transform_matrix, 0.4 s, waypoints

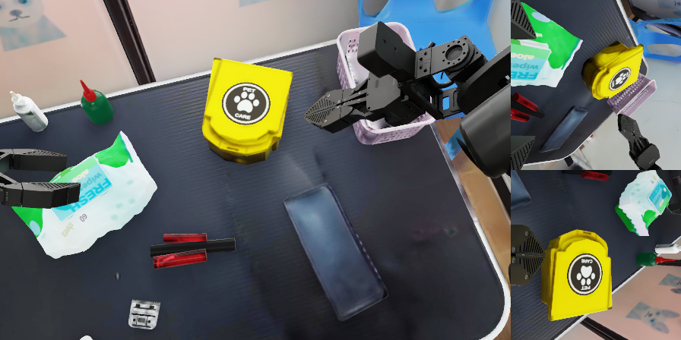R 483 -162 130, 23 62 -75, 94 -34 1, 0. L 446 201 136, 0 -87 -50, -70 -35 62, 108. Camera 142 -1 827, 36 -7 -93, -19 -98 0
right matrix: 0.252 0.940 0.229 0.483 0.711 -0.341 0.616 -0.162 0.657 0.008 -0.754 0.130; gripper: 0.000
left matrix: 0.710 -0.705 -0.001 0.446 -0.352 -0.353 -0.867 0.201 0.610 0.616 -0.498 0.136; gripper: 0.108

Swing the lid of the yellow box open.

right matrix: 0.259 0.940 0.224 0.487 0.709 -0.342 0.616 -0.161 0.656 -0.001 -0.755 0.109
left matrix: 0.710 -0.704 -0.001 0.423 -0.352 -0.353 -0.867 0.190 0.610 0.616 -0.498 0.156
